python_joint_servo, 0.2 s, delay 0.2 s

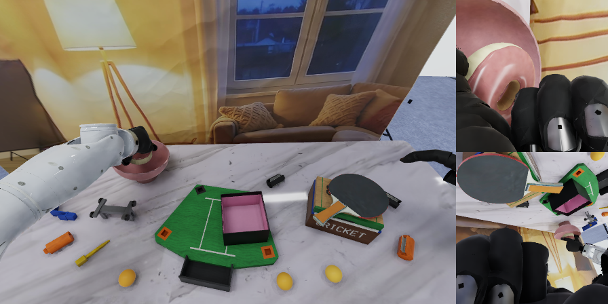R joints -111 -17 111 -84 3 -54 34, 403 -414 278, -9 49 -87, -98 -17 0, 94, tips -97 -72 184, -93 -206 198, -50 -116 104, -25 -109 113, -14 -106 107. L joints 34 -62 -30 -45 108 -25 -7, 696 328 130, 31 56 -76, 87 -49 0, 70, tips -41 90 215, -28 177 219, -23 116 122, -2 110 119, 11 106 111. Camera 164 -9 619, 72 1 -69, 0 -100 -2
right.servo_j([-1.931, -0.289, 1.933, -1.469, 0.045, -0.948, 0.599])
right.gripper.move(0.094)
right.move_thumb(-0.097, -0.072, 0.184)
right.move_index(-0.093, -0.206, 0.198)
right.move_middle(-0.050, -0.116, 0.104)
right.move_ring(-0.025, -0.109, 0.113)
right.move_little(-0.014, -0.106, 0.107)
left.servo_j([0.597, -1.084, -0.526, -0.779, 1.893, -0.436, -0.126])
left.gripper.move(0.070)
left.move_thumb(-0.041, 0.090, 0.215)
left.move_index(-0.028, 0.177, 0.219)
left.move_middle(-0.023, 0.116, 0.122)
left.move_ring(-0.002, 0.110, 0.119)
left.move_little(0.011, 0.106, 0.111)

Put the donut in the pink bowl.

left.servo_j([0.596, -1.148, -0.502, -0.646, 1.920, -0.370, -0.060])
left.gripper.move(0.027)
